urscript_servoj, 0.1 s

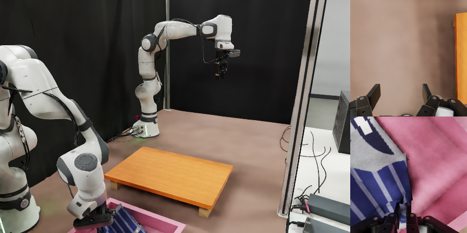R joints -1 2 10 -157 28 150 36, 344 -436 41, -15 23 -96, -81 -59 -1, 12. L joints 1 -3 -8 -92 -2 88 1, 531 468 476, -2 -3 -100, -12 -99 3, 70. Camera 948 -1052 768, -40 86 -32, 91 42 0
servoj([-0.0114, 0.0418, 0.1734, -2.7483, 0.4955, 2.6254, 0.6241]) # right
rq_move(221) # right
servoj([0.0235, -0.0466, -0.1346, -1.6064, -0.0307, 1.5427, 0.0110]) # left
rq_move(52) # left

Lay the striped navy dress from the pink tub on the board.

servoj([-0.0169, -0.1167, 0.1618, -2.7303, 0.3832, 2.4791, 0.6842]) # right
rq_move(255) # right
servoj([0.0075, -0.1676, -0.1409, -1.7465, -0.0959, 1.6229, 0.0557]) # left
rq_move(53) # left
